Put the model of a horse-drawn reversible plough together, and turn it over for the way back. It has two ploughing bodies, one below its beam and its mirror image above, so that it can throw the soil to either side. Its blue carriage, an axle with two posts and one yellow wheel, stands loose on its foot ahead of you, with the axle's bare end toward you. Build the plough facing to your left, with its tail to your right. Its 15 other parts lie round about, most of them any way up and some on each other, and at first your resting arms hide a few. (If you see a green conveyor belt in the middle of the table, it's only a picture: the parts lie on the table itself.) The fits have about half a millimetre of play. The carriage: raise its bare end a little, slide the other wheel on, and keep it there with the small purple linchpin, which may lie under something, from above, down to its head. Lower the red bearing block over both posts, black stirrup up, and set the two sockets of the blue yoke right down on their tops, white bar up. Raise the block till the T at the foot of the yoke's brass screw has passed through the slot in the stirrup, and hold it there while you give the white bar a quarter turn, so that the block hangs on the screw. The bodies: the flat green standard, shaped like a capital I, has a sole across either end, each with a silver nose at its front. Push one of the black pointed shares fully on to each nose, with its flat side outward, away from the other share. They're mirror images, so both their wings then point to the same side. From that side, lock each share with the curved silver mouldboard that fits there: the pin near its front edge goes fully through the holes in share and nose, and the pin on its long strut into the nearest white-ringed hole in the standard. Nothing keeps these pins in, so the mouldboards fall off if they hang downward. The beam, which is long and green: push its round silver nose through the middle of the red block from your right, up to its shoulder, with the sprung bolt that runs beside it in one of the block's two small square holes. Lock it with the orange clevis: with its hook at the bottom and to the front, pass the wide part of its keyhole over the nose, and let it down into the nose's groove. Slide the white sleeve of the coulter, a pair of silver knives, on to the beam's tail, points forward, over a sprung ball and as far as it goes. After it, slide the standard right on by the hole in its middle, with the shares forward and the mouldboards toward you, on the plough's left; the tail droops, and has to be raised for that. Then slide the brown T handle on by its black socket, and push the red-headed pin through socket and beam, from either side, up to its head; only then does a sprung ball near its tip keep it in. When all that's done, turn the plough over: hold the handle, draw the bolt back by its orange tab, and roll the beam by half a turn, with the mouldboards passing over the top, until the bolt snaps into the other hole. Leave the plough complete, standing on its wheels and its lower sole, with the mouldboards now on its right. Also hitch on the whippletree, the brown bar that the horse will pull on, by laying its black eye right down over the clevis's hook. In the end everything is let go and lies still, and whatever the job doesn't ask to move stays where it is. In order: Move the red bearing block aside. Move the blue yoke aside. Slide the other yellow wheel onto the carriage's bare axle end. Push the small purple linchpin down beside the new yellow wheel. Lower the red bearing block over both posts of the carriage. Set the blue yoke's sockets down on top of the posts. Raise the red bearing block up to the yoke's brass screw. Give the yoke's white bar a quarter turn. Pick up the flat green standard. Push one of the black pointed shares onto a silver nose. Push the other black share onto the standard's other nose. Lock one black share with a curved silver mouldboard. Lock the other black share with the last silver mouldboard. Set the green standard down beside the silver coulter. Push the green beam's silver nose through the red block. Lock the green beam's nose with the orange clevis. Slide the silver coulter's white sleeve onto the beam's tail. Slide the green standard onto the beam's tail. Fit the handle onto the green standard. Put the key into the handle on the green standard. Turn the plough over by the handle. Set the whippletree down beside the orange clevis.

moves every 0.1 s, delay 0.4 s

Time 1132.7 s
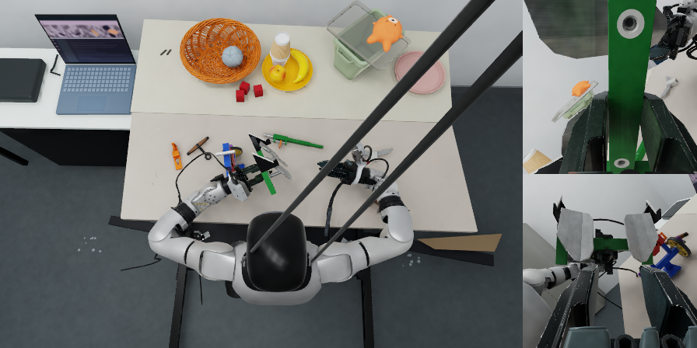C572 R542714325402487517502573569032e587704275 L511714324592479534540562433020e438720277

R501488499e499512501 L553537505465522505490
R501497500e499515501 L550534504467524505490
L530524503479516504490
R502500501 L511514502489507503490
